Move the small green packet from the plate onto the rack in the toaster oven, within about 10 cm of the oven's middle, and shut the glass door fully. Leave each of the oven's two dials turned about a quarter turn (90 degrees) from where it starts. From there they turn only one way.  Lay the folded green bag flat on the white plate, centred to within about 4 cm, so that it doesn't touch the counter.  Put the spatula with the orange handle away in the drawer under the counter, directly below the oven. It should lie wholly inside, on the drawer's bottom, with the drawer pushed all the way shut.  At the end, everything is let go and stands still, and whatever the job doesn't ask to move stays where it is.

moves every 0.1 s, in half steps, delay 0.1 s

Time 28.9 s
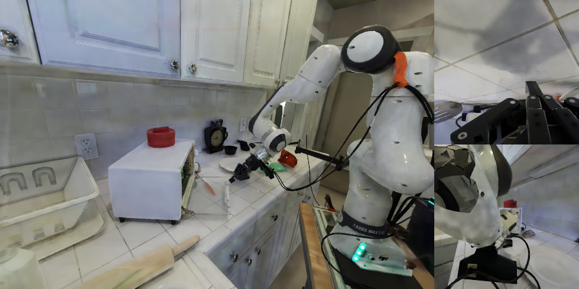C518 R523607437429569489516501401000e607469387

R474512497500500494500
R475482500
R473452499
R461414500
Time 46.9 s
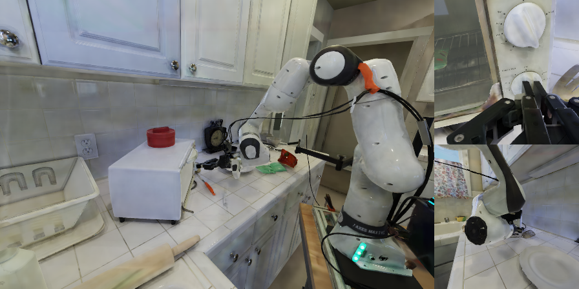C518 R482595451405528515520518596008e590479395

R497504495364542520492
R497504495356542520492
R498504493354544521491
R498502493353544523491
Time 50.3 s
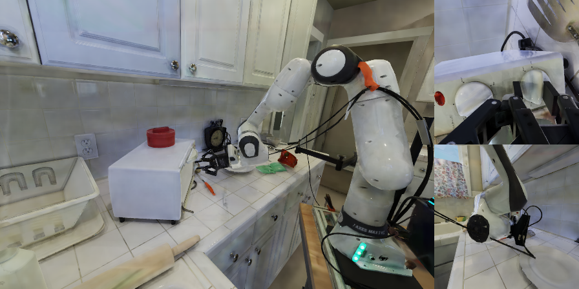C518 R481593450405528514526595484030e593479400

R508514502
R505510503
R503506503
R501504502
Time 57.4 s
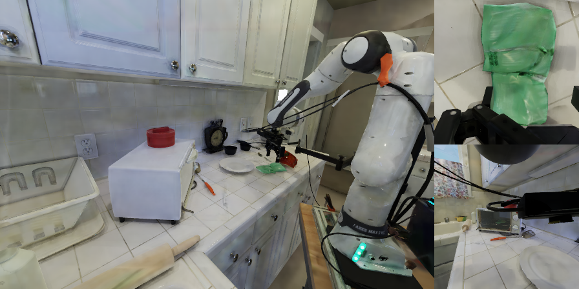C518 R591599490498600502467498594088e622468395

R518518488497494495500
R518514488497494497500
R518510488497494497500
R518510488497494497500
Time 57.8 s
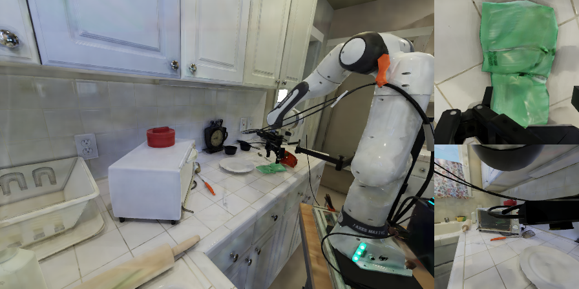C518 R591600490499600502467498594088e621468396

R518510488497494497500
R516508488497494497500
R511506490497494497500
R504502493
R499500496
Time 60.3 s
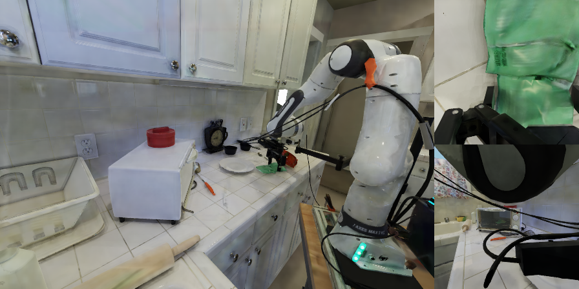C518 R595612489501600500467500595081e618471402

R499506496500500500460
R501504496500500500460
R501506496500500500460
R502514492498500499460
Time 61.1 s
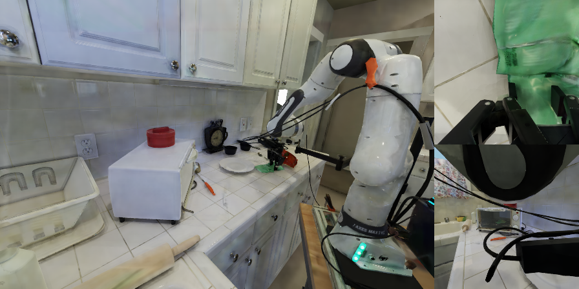C518 R594611490499600501468498595041e618470401

R504512493
R504512493
R504512493
R504492493
R502470492
R492442492
R480414491
R481416493
R488430497
R499450498
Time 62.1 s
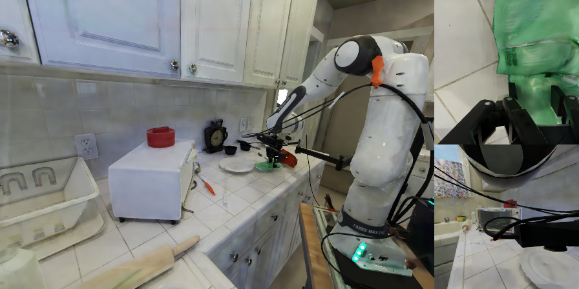C518 R591605489498600501466499594041e620469398

R504464499
R506470502
R506472502
R503472503
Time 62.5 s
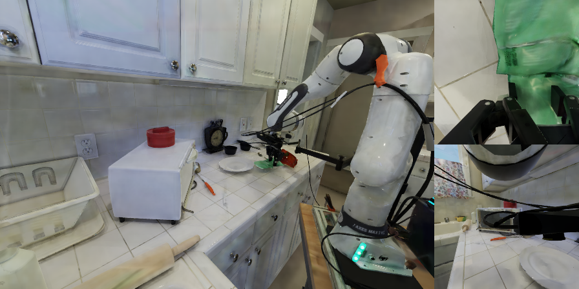C518 R591603488499600501466499594041e621468396

R501478502
R501486502
hold
R502506499
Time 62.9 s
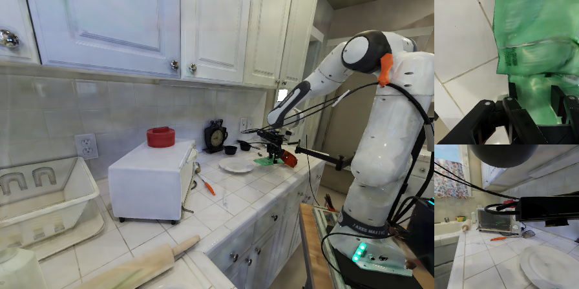C518 R591599489500600501468499595041e622467394

R501510498
R501510498
R500510500
R500510500
R502508501
R499506502
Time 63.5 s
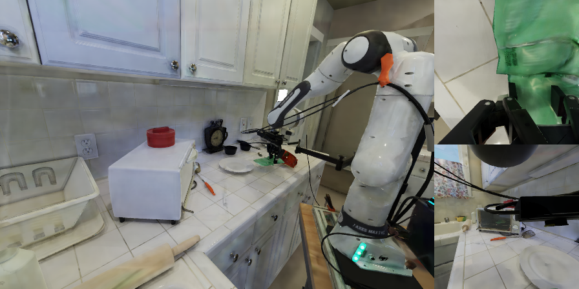C518 R591599488500600501468500595041e622467394

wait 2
R499498504
R499498504
R468496504
R439494503
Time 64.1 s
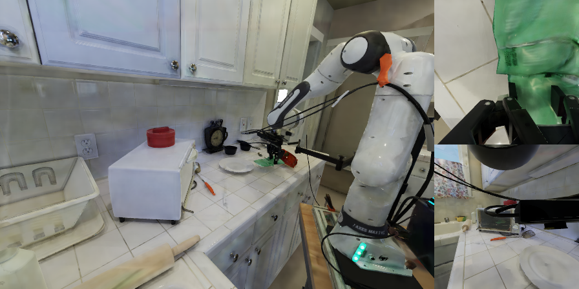C518 R591600488500600500468500595041e621468395

R415492502
R400492503
R396494504
R400494503
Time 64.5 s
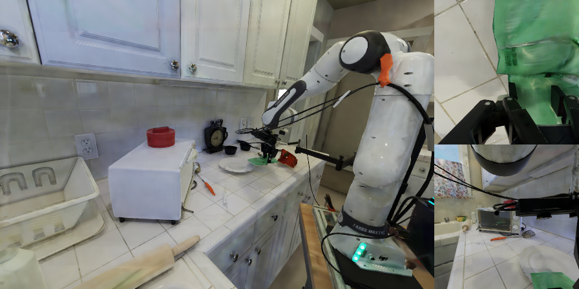C518 R580599488500600502467498594041e619468395

R402496501
R402494501494502498490
R402494501494502500490
R401496501494502500490
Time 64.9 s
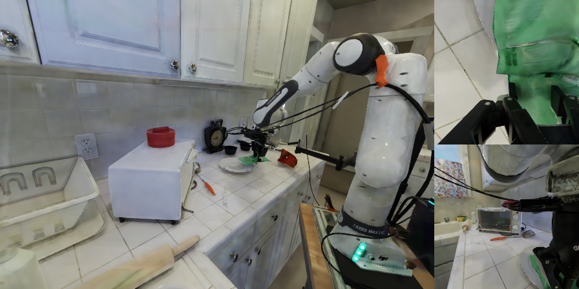C518 R565597488500600503467497594041e614470397

R399496500494502500490
R403498499494502500490
R426500497494502500490
R445518498494502500490
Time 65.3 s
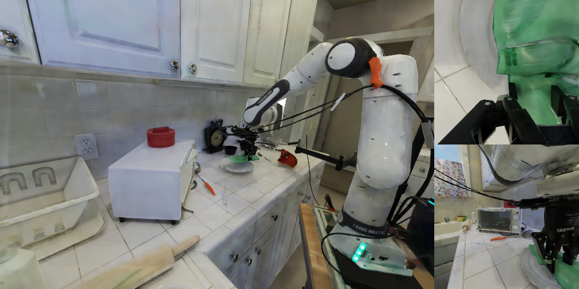C518 R552596488500600504466497594041e609472399

R461532498492502500490
R469540498491504502490
R472540497493504502490
R471534499495502503490
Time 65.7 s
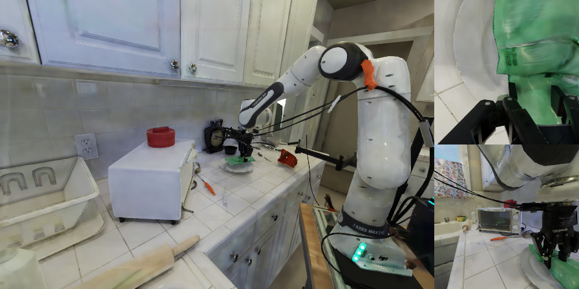C518 R547600488502600502466498594041e605474402

R469528498497502505490
R473522499497502505490
R478522498497502505490
R482522499497504505490
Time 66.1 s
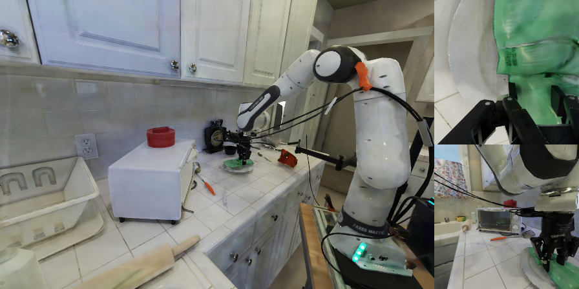C518 R546604488502600502466499594041e602476403

R484522498497504505490
R484518498497502505490
R484514498497502505490
R485514496497502505490
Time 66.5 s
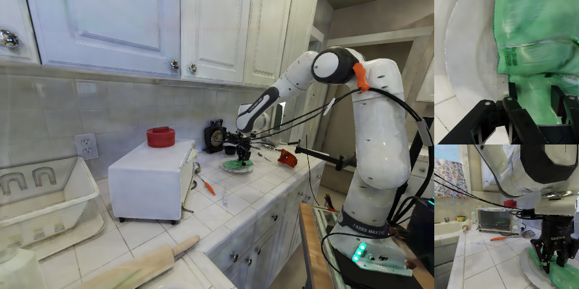C518 R545605488502600502467499594041e601477404

R485514496497502505540
R485514496497502505540
R485514496497502505540
R488512497497502503540
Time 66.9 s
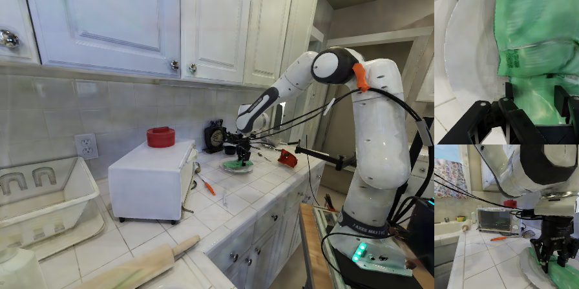C518 R545606488501600502467499595052e601477404

R492506500497500503532
R495498503499500502523
R499494504499498502515
R503492503500498500506
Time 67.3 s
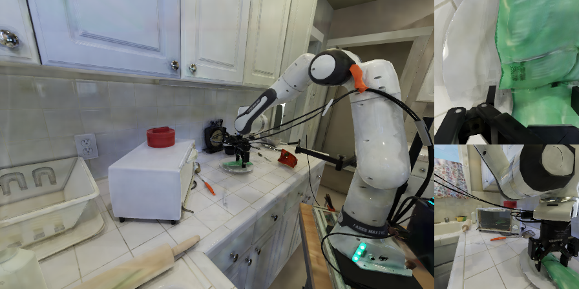C518 R543608488500600501468500595085e600478405

R504494501
R504496499
R503496497
R503498495
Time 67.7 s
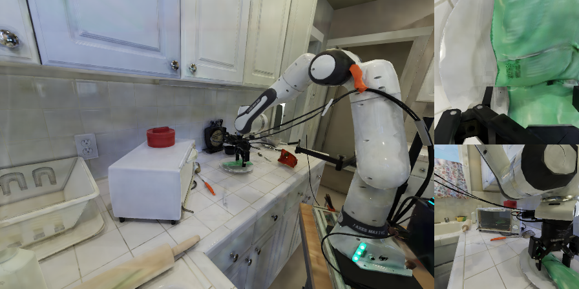C518 R543608489500600501468499595088e600478406

R503498495
R503498495
R503498497
R503498497
R503498497
R503496497
R503496497
R502496499
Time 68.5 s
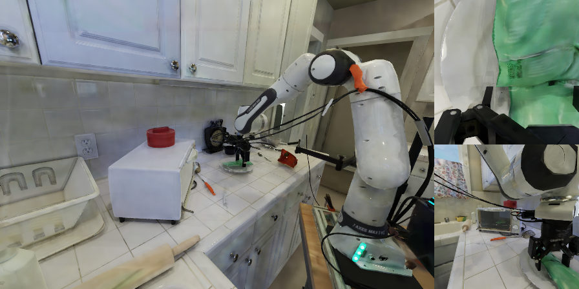C518 R543608488500600500468500595088e600478406

R502496499
hold
hold
hold
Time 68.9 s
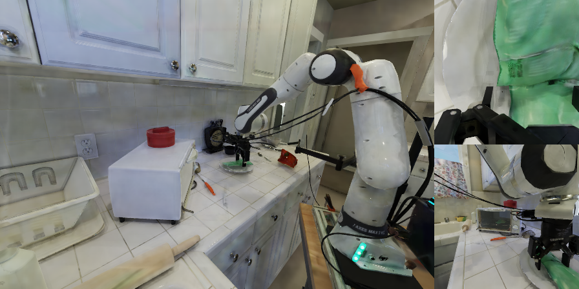C518 R543607488500600500468500595088e601478405

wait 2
R503454497
R502408494500498500500
R500398469501486498472
R496406445502474499472
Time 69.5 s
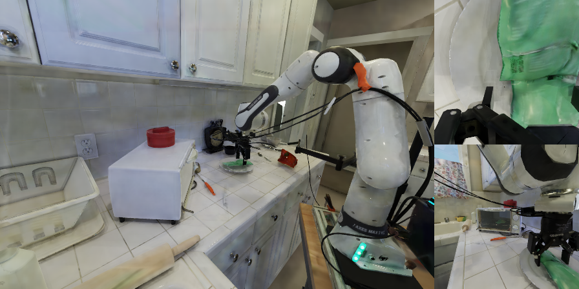C518 R543602487500600500467500594087e602476403

R495436433502472499475
R496474414503466497485
R496496404501462496493
R498508413501464496500
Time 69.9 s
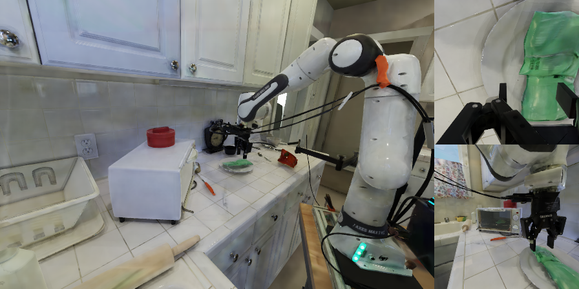C518 R542591478501600500453500588060e609471396

R496508412503464497500
R496506414505462497500
R495504424504464499500
R492502421506462502500
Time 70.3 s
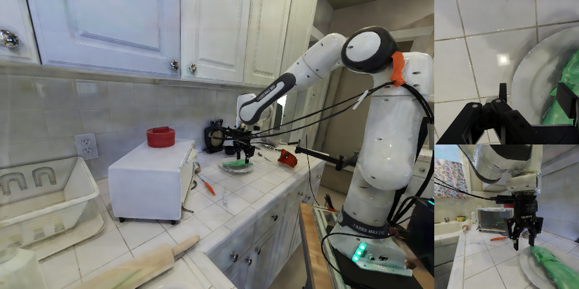C518 R542592465505600500438504578060e612468390

R491502417506460502500
R493502426506464502500
R492502421506464502500
R490502419506462502500
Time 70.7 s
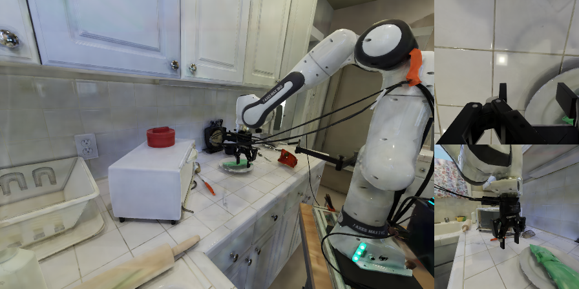C518 R541593452507600501424505565060e616466385

R490500427505464503500
R488500420505462503500
R488500418503460503500
R488500427503464503500
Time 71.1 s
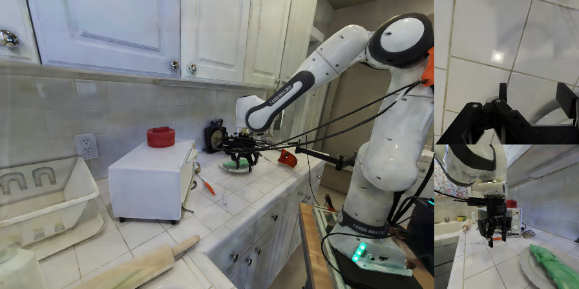C518 R540593440508600503413506550060e619465380

R487502422503464503500
R488502420505462503500
R488502429505464503500
R487500422505462503500
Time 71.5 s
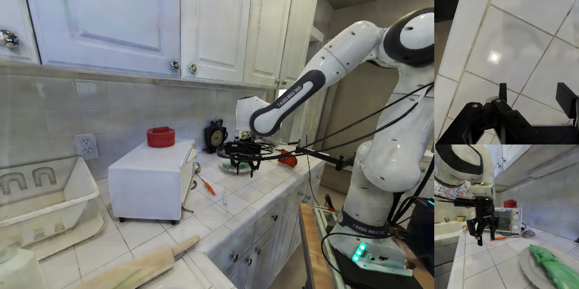C518 R540594427509599504406507533060e622464377

R486500418503460503500
R486500426503464503500
R485500424503462503500
R484500419503460503500
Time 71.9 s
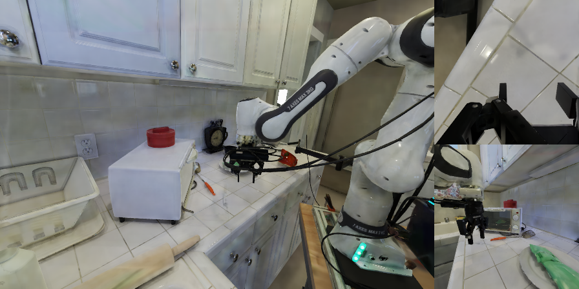C518 R539594415510599506401509514060e625464373

R484500428503464503500
R484500421503462503500
R482500419503460503500
R484500426501464502500
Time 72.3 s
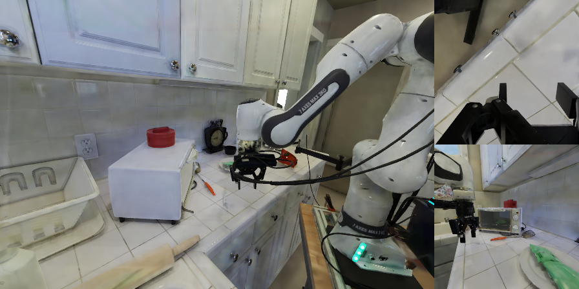C518 R538595402510599509401510496060e628464371

R484500421501462502500
R483500417501460502500
R483500425501464502500
R482500419501464502500
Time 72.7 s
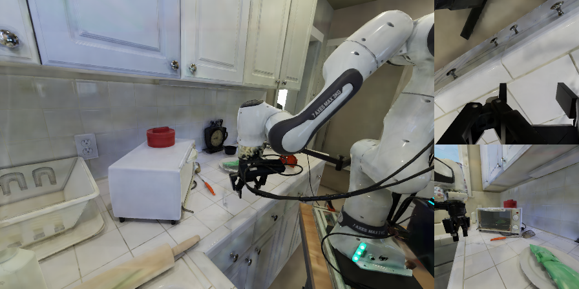C518 R537595390510599511404512477060e629464369

R483500415499460502500
R484498421499464502500
R483502417499462502500
R482506412499462502500
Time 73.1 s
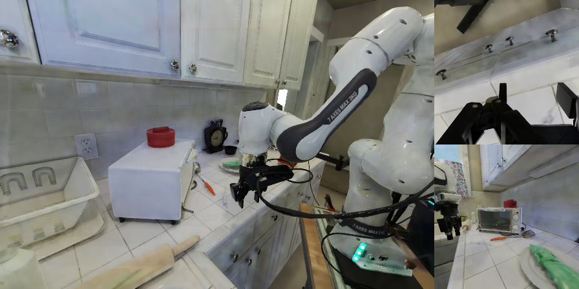C518 R536596378509599514410514459060e629464368

R482506419499464502500
R483528423506468502500
R482550429510468503500
R480568433514470504500
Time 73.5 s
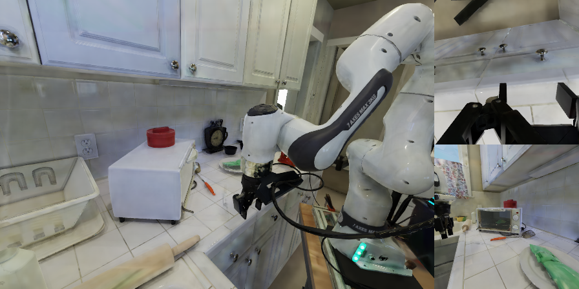C518 R536597367507598518419516444060e628464366

R481588445515480506500
R483600456518488509500
R483604464516494510500
R483588469510498509500
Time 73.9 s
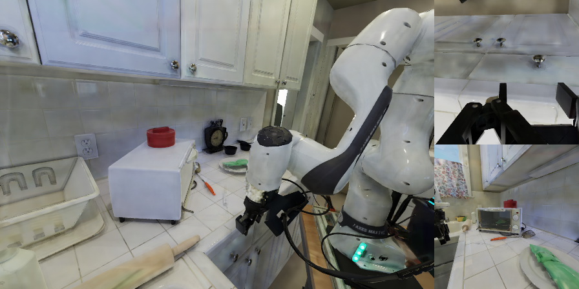C518 R536607362502595531427522436060e619465366

R483580471506500508500
R478568474506502508500
R475560471506502510500
R475556469504502507500
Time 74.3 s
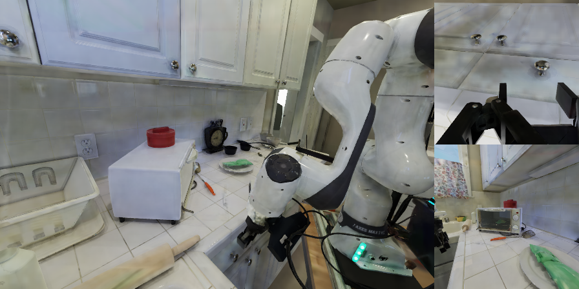C518 R536617362499592539428526436060e608467367

R480548468502502507500
R480542472
R481536476501502504500
R482532481503502505500
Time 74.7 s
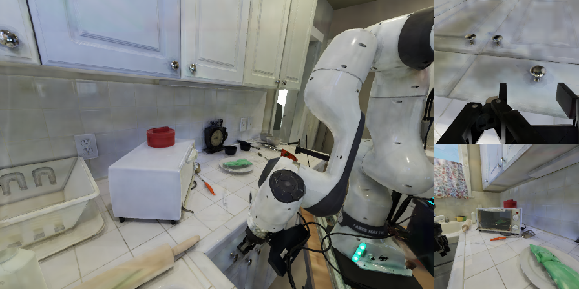C518 R536623360497591541428526436060e601470368

R484532481
R484532481503502505500
R484528483
R486524484
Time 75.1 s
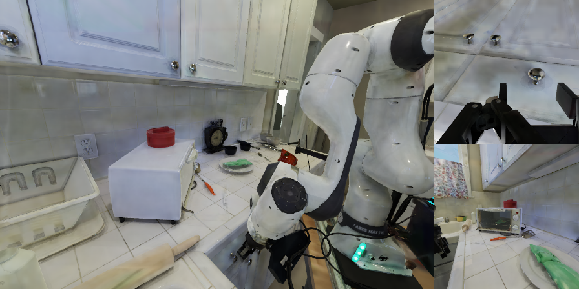C518 R536625360495590543428527436060e597471368

R486518484
R485514486
R485512486
R485512486
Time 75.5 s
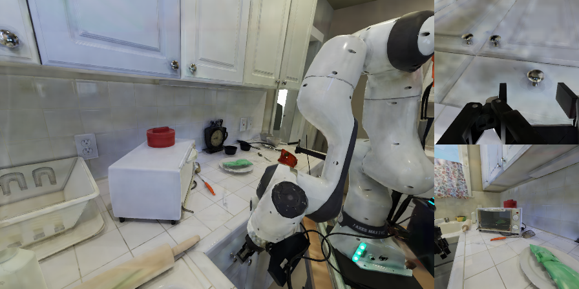C518 R535626360495590544428527437060e596472368

R489512487
R492510490
R498508493
R499504498
